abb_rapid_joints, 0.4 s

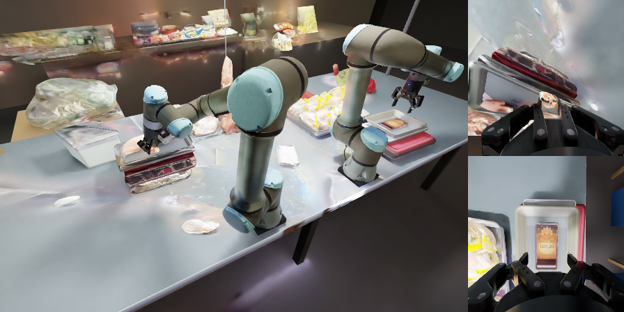R joints 0 -100 117 -107 -90 -177, 132 -683 215, 0 1 -100, -100 5 0, 88. L joints 116 -95 124 -143 -89 -2, 397 627 208, 35 19 -92, -48 88 0, 32. Camera -483 666 813, 70 -35 -63, -45 -89 0
T_ROB_R: MoveAbsJ [-0.3,-100.0,117.1,-107.1,-90.0,-176.9], vmax, fine, tool0;
T_ROB_R: g_MoveTo 87.6;
T_ROB_L: MoveAbsJ [115.6,-94.5,123.7,-143.1,-89.4,-2.2], vmax, fine, tool0;
T_ROB_L: g_MoveTo 32.4;

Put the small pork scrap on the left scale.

T_ROB_L: MoveAbsJ [122.0,-80.4,110.5,-144.3,-97.7,16.5], vmax, fine, tool0;
T_ROB_L: g_MoveTo 0.0;
